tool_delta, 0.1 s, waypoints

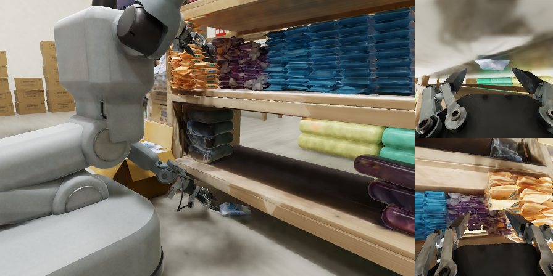R -25 -102 1119, 51 55 66, -79 0 61, 80. L 54 583 1103, 81 58 6, -8 0 100, 100. Camera 624, 0 22 97, 100 0 0

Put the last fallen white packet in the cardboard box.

R500500499500500500501 L502504511500501500501
